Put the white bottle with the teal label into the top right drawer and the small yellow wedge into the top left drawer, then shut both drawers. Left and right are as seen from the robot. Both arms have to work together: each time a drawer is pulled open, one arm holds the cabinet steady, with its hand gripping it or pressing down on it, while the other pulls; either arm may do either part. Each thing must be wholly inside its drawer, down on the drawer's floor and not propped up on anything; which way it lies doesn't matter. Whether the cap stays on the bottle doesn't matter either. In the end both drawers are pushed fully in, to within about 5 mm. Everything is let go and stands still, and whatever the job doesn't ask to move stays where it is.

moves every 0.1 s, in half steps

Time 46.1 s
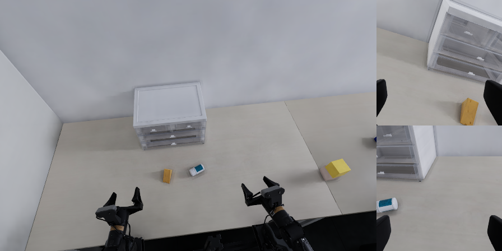C555 R564718333467531589594511531099 L433714323498520598595470508098

R498486504496500500500 L502486504496500500500
R495470508492500497500 L501472510494502501500
R486436523484498496493 L505438527486506503492
R478412536476498494493 L508410541482508504492
R467402555473498493491 L512396563477510506489
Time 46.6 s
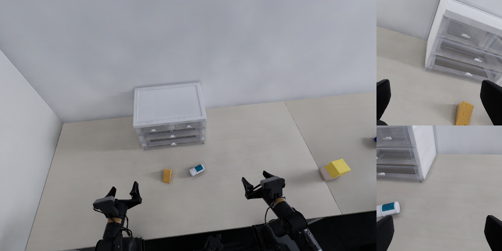C555 R562708337468541585595511531091 L433704327500529596595471509089

R457404566470498495494 L515400578475512508493
R453428568472498495493 L516424582475512510491
R454448566476500496495 L516444580479510512493
R456460562478502494500 L515458576481510512500
R452470562480502494495 L517466578483508510494
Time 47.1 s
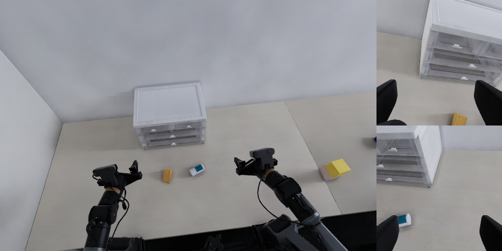C555 R552693351468556576595515529081 L436690343504543590597478506076

R450476564483502492495 L520472580483508510494
R448480563485502493500 L522476582483510510500
R444488563485504493495 L522484582485508511494
R440494561487504493500 L526490583487508511494
R438500560487504493500 L530496583487508511500
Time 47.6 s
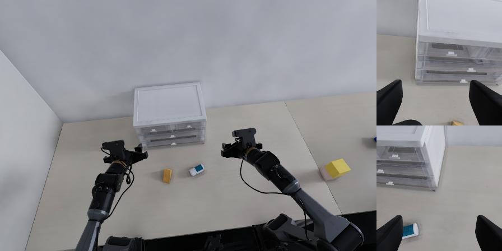C555 R540691364472567569596513526073 L441687360506554584599486503067

R436502558489504493500 L530504583487508513495
R434508556491506493500 L532506583487508513495
R435512554491506493500 L534510582489508513500
R433518550491506493492 L535514578489506511495
R431520546493506493492 L535516574491506511495
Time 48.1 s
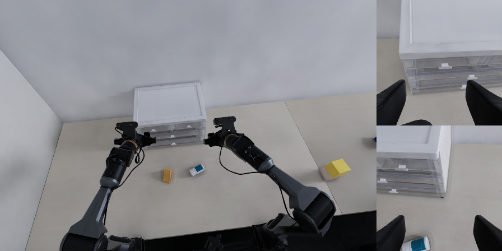C555 R525693375477573565597511521068 L447689377505562578600494498059

R430524543493506493500 L536518570491506511500
R455516528496504496500 L524512546493504507500
R454520524498504496500 L519508532495502506500
R445524525499506494500 L516506526497502506500
R433530532497508494500 L515506528497502506500
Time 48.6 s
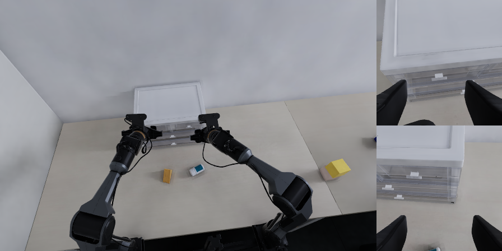C555 R513698382481575563598509518066 L451693385504566575600499496058

R454524522498506496500 L512504521
R456526520498506496494 L507500513
R450530523501506494494 L505498507
R441534525501506494500 L504496504
R458526516501504494500 L504496504
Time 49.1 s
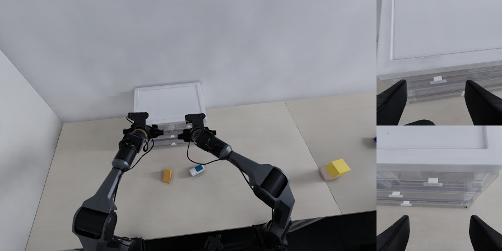C555 R501706386486577563599507515060 L452693387503567574600500495058

R474524520 L504496504
R481520526 L504498502
R483520529
R483518527
R488512523
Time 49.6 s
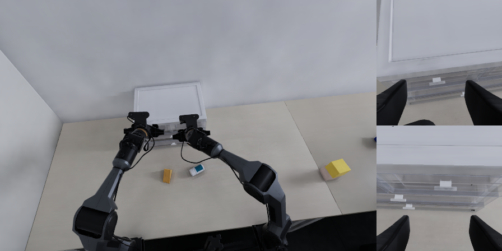C555 R496711390487578562599505514060 L453693387503567574600500495058

R492506521502502500500
R496504522
R500504522
R500506522
R500506522
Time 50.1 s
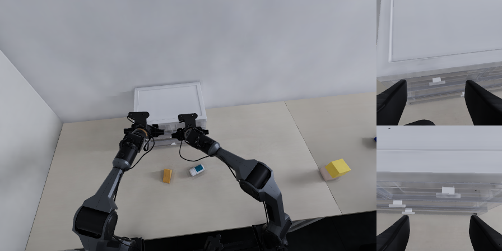C555 R496713393488578562599505513060 L453693387503567574600500495058

R498504518
R499500514
R499496510
R499494508
R499494508
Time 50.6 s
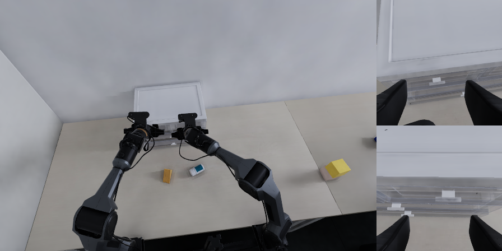C555 R495714394488578562599505513060 L453693387503567574600500495058

R499496508
R499498506
R502498504
hold
hold
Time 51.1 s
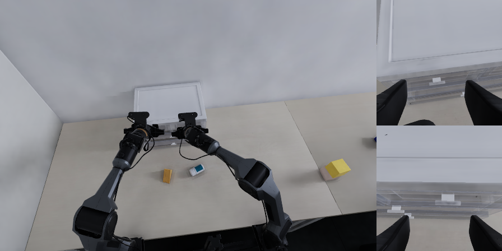C555 R495714395488577562599506513060 L453693387503567574600500495058

hold
hold
R503506508 L496502522
R506512517 L494504542
R508516523500500498492 L490506565
R508518525500500498492 L486508579
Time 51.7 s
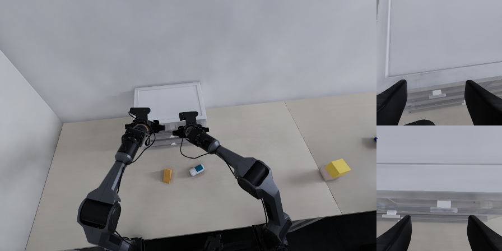C555 R496715397488577563599505513055 L453693395503566575600501495058

R504518522 L484508579
R500514518500500500495 L482512579
R499510514 L482514579
R499506510 L486514567
R498502504 L487524551500502498500
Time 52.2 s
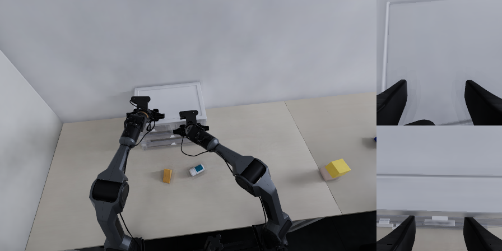C555 R497717401488577563599504513048 L451697411503567574600501495058

L490536541
L491536527
L492532519
L493520511
L493524505
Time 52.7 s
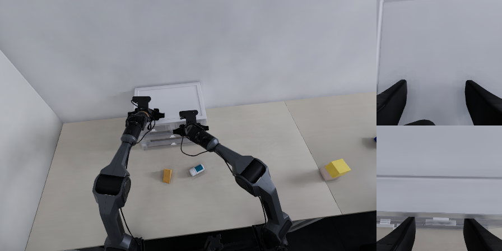C555 R496717401488577563599505513048 L450701416505565575600500494058

R502502500500500500468 L492524503
R502502500500500500468 L492524501
R500502500500500500483 L490524499
R500502500500500500488 L490524497494498499500
R500502500500500500488 L492524497494498499500
R500502500500500500488 L490524497494498499500
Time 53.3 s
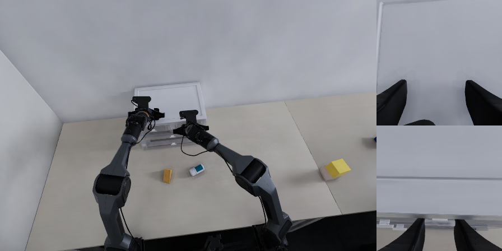C555 R497717401488577563599505513029 L450701416505564576600500494058

R501502492 L492522497494498499500
R501502486 L492522497494500499500
R503502466 L494520495494500501500
R507502444 L496520496494500501500
R509502425 L496518496494498501500
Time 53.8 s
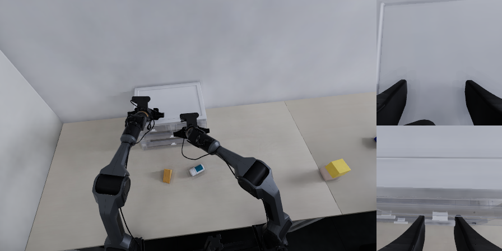C555 R497717396488576563599505513029 L450701416505564577600500493058

R510500413 L496516496
R508500434 L496516496
R510498433 L498516496
R509498423 L498514496
R510498437 L498512498
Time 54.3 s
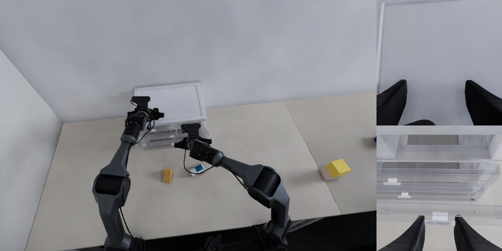C555 R499717382488576563599505513029 L450701416505564577600500494058

R510498439 L500512498
R510496435 L500512498
R512496441 L500512496
R508496455 L500512496
R507494473 L500512496
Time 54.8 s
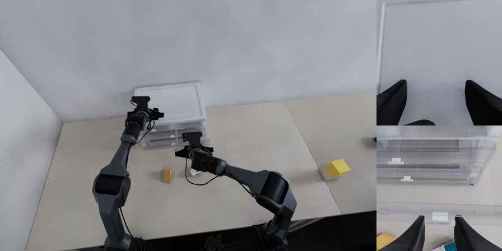C555 R500717373488576563599505513029 L450701417505564577600500494058

R506494482 L500512498
R505494486500502500522 L500512496
R505494488500502500522 L500512496
R505494490500502500514 L500512496
R505494492 L500512496
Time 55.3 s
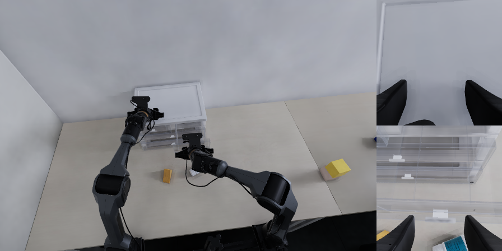C555 R500717371487576563599506513050 L450701417505564577600500494058

R505496494 L500512496
R504498496 L500512496
R505492490 L500500496
R506486484 L501490494
R506460478 L502470482
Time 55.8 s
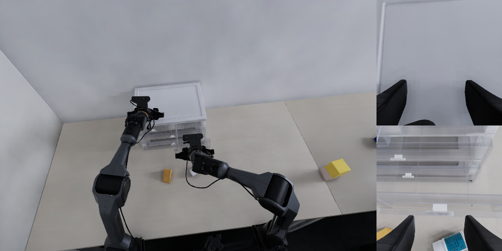C555 R500715369488576564599505513050 L449701416505565576600500494058

R508438477 L505452470
R509420495 L509450445
R505412513 L515448425
R502424520 L517446429508504499500
R500440538500496500500 L525450430510504499500
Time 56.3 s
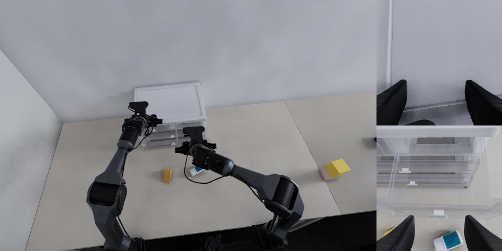C555 R501700369488576564599506513050 L448701404502571570600499497058

R499452554 L527452426512504497500
R496462564500494498500 L530456422512504497500
R491480573502486496500 L531472427509500493500
R488490583507478495500 L532488435503494486500
R487498571508478497500 L528472458507494485500
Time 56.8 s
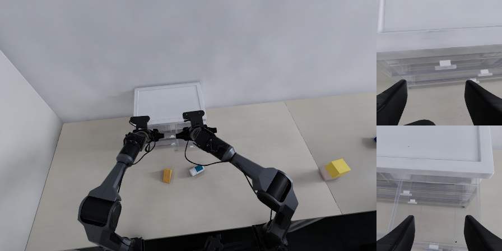C555 R501692382484575565598504519050 L451708386501577564600498501058

R483500575512474499500 L528464477510492481500
R480500582514468499500 L530470485510490477500
R481500571514472501500 L529466495512492479500
R483500575514474501500 L529468515516494483500
R480500582514472501500 L529468537517498486500
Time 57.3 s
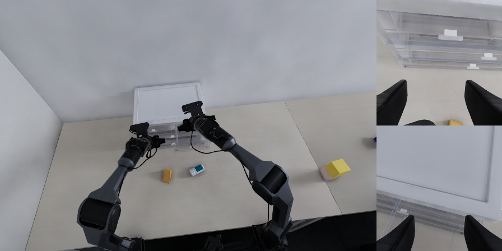C555 R499693396474571566593501537050 L451715381501582558599491511058

R483500575512476501500 L526466543519500488500
R486506579510482501500 L526460547521504490500
R488508579508488503500 L523446548525504490500
R491508577506492503500 L523438548527504491500
R492506560506494503500 L522434546527504491500
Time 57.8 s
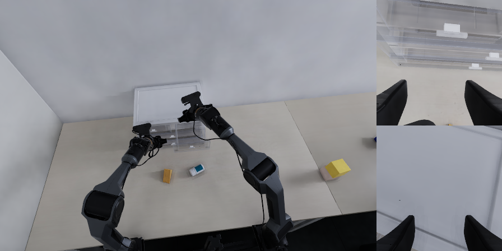C555 R498695410467568566589499546050 L453721383501583555599490512058

R495510548 L520430540527504491500
R496516540 L519428536525504490500
R496518538 L519426534525504492500
R499516534 L519426534527504493500
R499514528 L519428532525504492500
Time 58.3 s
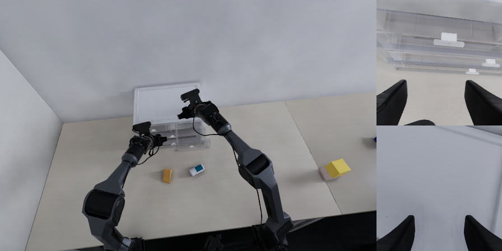C555 R497697416466567566588498547050 L453719386502581558598488513058

R502510526 L516440526521504494500
R500508520 L511454515515504495500
R500510520 L507474507508502499500
R500512520 L504490502
R500514520
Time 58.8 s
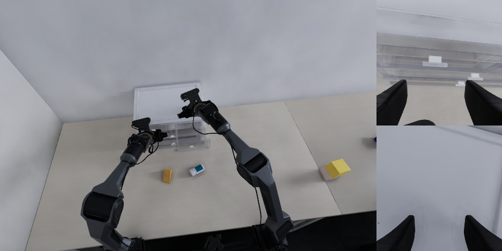C555 R497699419466567566588498547050 L455713388505577564598485510058

R500510516
R501506514
R501500514
R499500512
R499500512
R499500512
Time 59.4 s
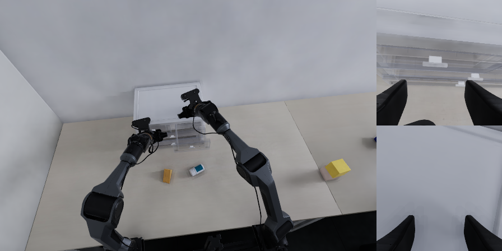C555 R497701419467568565588498547050 L455713389505577564598485510058

R499498512
R499496508
R500496504
hold
hold
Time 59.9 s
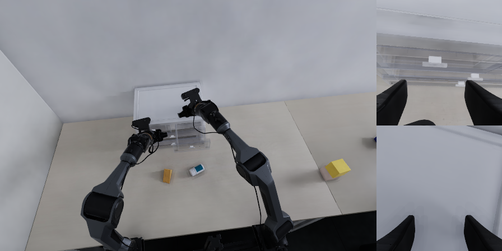C555 R497700421466567566588499547050 L455713389505577564598485510058

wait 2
R500504500 L499504506
R500508500 L499510512
R500518502 L500518524
R502526502 L497528532500502500500
R502524500 L495530534500502500494
R502524498 L495526532498502500494
